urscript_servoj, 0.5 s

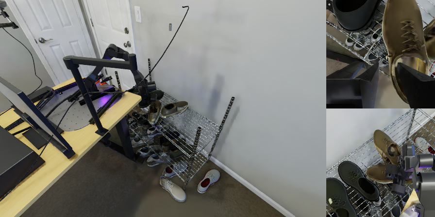R joints -59 135 66 -15 -13 -75, 228 -301 -138, 25 3 -97, 29 -96 5, 27. Camera -517 -847 610, 66 35 -67, 46 -89 0
servoj([-1.0257, 2.3502, 1.1481, -0.2559, -0.2331, -1.3151])
rq_move(176)

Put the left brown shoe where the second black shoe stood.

servoj([-1.0889, 2.3863, 1.2245, -0.3213, -0.1944, -1.5092])
rq_move(174)
